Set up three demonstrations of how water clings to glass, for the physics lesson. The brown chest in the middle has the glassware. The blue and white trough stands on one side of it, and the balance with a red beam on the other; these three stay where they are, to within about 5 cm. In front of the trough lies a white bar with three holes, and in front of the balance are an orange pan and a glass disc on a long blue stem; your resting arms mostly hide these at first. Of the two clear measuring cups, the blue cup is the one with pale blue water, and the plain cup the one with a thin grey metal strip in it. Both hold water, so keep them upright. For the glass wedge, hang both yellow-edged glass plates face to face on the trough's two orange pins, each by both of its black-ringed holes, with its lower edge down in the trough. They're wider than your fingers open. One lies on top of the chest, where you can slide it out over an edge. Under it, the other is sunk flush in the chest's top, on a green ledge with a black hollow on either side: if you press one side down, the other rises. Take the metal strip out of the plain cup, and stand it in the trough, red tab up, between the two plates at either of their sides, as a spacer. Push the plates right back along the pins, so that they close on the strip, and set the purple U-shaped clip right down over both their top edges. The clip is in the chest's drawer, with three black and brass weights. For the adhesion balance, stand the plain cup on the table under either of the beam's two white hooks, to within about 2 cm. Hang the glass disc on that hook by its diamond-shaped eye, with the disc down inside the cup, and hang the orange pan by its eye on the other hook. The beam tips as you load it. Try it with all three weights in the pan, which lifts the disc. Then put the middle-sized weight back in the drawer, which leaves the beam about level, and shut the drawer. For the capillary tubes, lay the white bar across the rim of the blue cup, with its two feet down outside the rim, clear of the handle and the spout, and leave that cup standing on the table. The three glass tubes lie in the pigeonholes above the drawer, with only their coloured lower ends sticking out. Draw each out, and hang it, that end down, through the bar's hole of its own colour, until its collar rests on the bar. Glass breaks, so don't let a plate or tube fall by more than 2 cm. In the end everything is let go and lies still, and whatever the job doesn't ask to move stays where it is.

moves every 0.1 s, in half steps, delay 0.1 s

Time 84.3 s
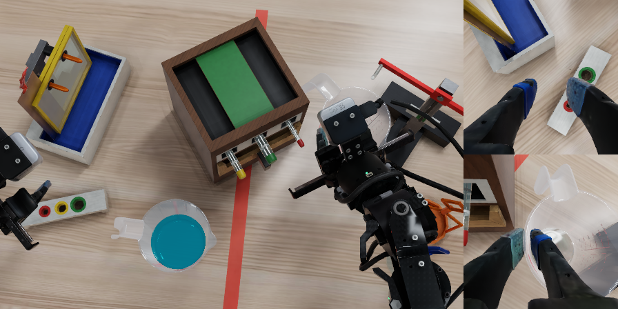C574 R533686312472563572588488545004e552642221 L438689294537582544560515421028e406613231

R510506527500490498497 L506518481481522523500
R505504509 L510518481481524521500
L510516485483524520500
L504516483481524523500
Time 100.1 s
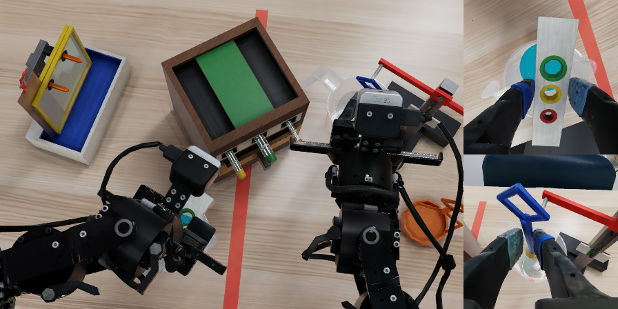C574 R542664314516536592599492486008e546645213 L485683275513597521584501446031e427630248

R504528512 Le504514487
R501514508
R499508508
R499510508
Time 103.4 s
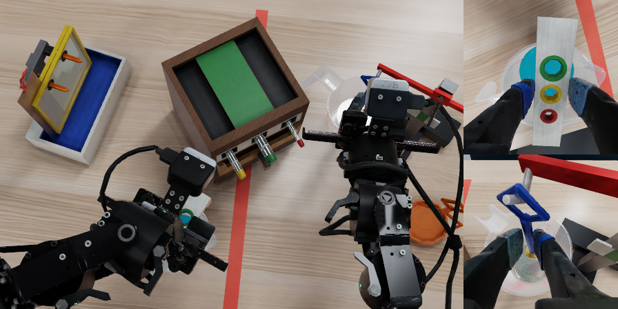C574 R546680320511549586599498488008e545644222 L484686276512597522587501451030e429635242

hold
hold
R500500500498500500523 L500502498500500500517
R498500500498500500523 L500502498500500500517
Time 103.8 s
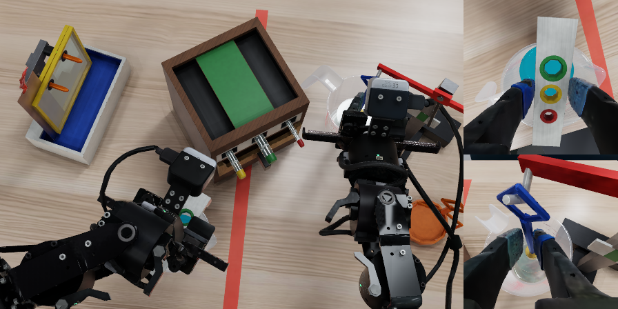C574 R546680320511549586599498488021e545644222 L484687276512597522587501451038e429635242

R500502500498500500517 L500502498500500500514
R500504498
hold
hold
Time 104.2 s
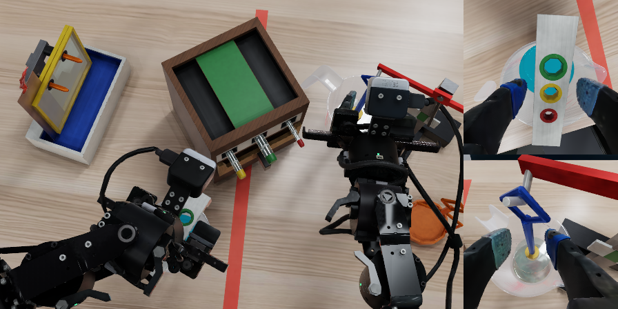C574 R546680320511550586599498488030e545644222 L484687276511597522587501451046e429635242

hold
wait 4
R496492472 L498472500
R493484444 L496446501502502498500
R484484427502488500500 L490438515511506490500
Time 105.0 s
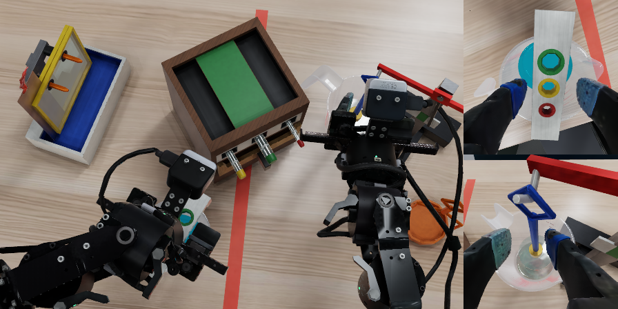C574 R544678314508550586600500490030e546644216 L484681275513597522586500449046e427634242

R480484428504478499500 L481444523518510485500
R483488446504480499500 L481462521517510490500
R473500449504478499500 L480468517515512490500
R463508446506472499500 L480466519516514486500
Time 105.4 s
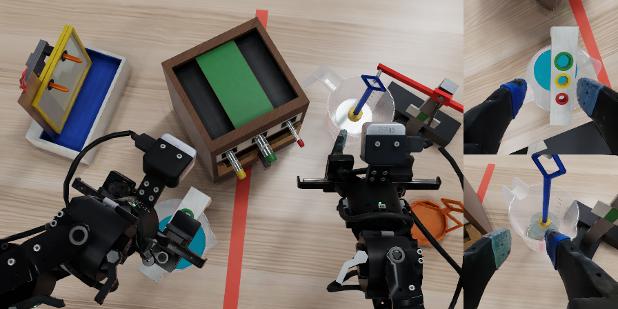C574 R540677304497547588600500503030e550644205 L481674279522593531583499444046e420629240

R467514450504476499500 L476470519515510490500
R458522457502474502500 L478468519515510488500
R446526459504468501500 L479462523518512485500
R457526465502474500500 L477470521515508490500
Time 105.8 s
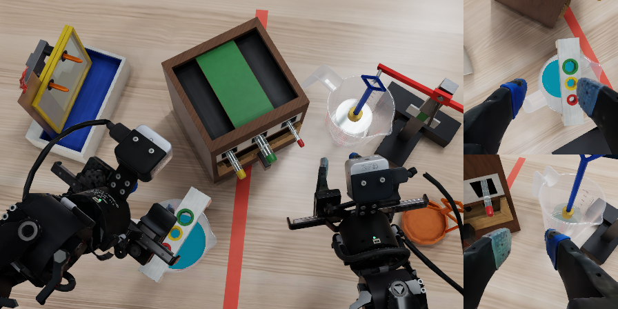C574 R531679296479542588597500523030e552643200 L477667284534585539578498437046e414624236

R460532475500478498500 L480474515513510490500
R454526488504476499500 L482474515515510490500
R452528488502476500500 L478474517513508492500
R469518494502484500500 L487482510509508493500
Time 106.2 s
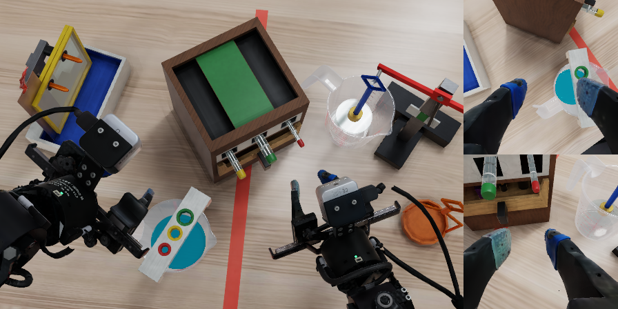C574 R524684292466542584593499538030e553642200 L473662287543579544573499431046e408618232

R474516501500490502500 L487484512507506495500
R477514507500492500500 L487486510505504495500e492488487
R479512507502494500500 L487486512507504495500
R482510504502494500500 L491490507505504495500
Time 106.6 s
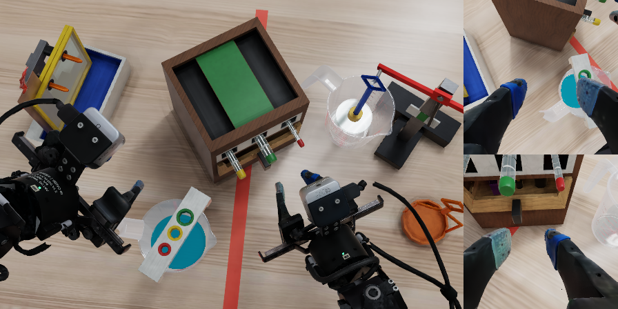C574 R519687293462541583591499542030e552643203 L472659289548574546570500428046e406614230

R484510504 L491492507506502497500
R485508506500494500500 L493490507506502497500
R484508504 L493490505503504496500
R486510504500494500500 L491490505503504496500
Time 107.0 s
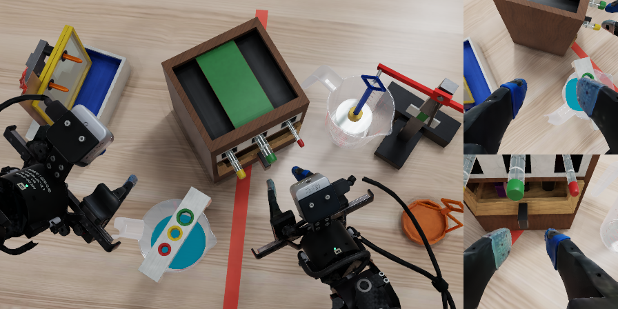C574 R517688295459541582589499545030e551644205 L471657290552571548568500427046e405612229

R488506502 L493496505
R494502501 L496500503
R496502497
R497502496
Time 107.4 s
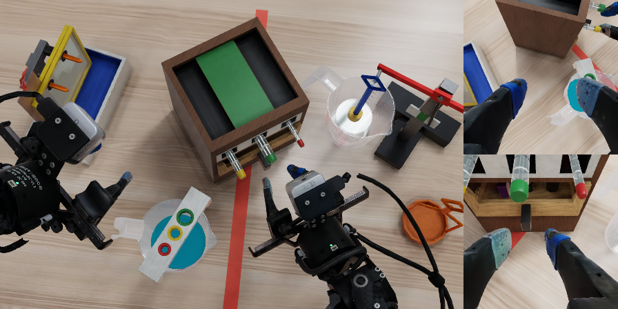C574 R516689295458541581589499547030e550644206 L469657290552570548568500426046e404610229

R497502496
R497502496
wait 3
R493506509
R488510516
R488510518
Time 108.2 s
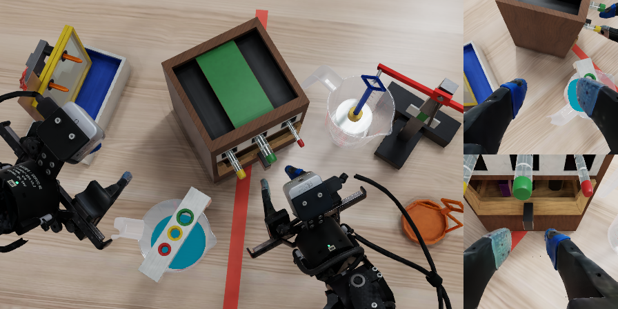C574 R514690296458541581588499547030e549644207 L469657290552570548567500426046e404610229

R494504513
R497504510
R496504513
R494506513
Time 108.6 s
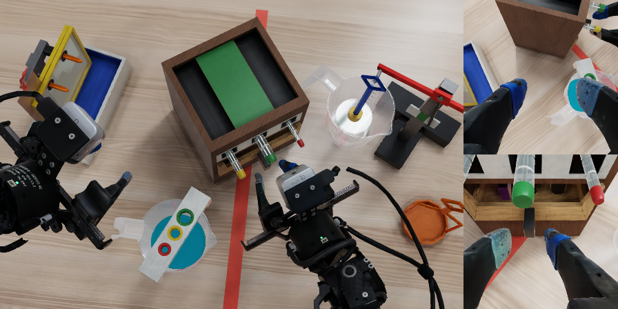C574 R513691298458541581588499547030e547645210 L469656290552570548567500426046e404610229

R494506513
R494506513
R497502510
R499500504
